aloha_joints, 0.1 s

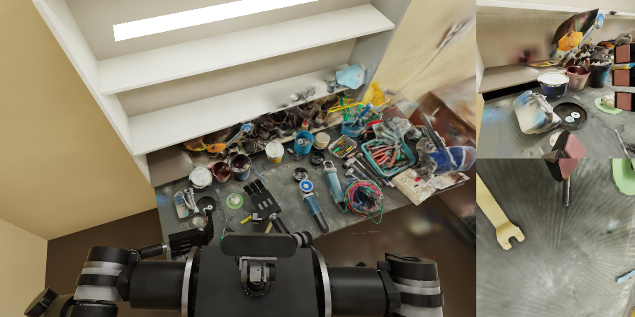R joints 114 -95 -127 -54 43 -9 -43, 471 -31 50, 11 82 -57, 92 -31 -26, 117, tips -37 85 165, 68 209 226, 64 237 201, 64 256 169. L joints 89 42 115 125 82 35 124, 309 292 185, 16 -28 -95, -77 57 -29, 86, tips -28 -95 161, 1 -187 192, -7 -209 166, -7 -227 136. Camera -111 25 1467, 55 4 -84, 3 -100 -2
[1.546, 0.737, 2.009, 2.174, 1.429, 0.605, 2.162, 0.71, -0.028, -0.095, 0.161, 0.001, -0.187, 0.192, -0.007, -0.209, 0.166, -0.007, -0.227, 0.136, 1.989, -1.651, -2.220, -0.935, 0.750, -0.157, -0.753, 1.00, -0.037, 0.085, 0.165, 0.068, 0.209, 0.226, 0.064, 0.237, 0.201, 0.064, 0.256, 0.169]

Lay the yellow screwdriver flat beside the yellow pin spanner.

[1.546, 0.737, 2.009, 2.174, 1.429, 0.605, 2.162, 0.70, -0.029, -0.095, 0.162, 0.002, -0.187, 0.192, -0.007, -0.209, 0.166, -0.007, -0.227, 0.136, 2.059, -1.568, -2.376, -0.993, 0.764, -0.142, -0.664, 0.78, -0.033, 0.088, 0.163, 0.010, 0.185, 0.207, 0.005, 0.211, 0.183, 0.008, 0.230, 0.153]
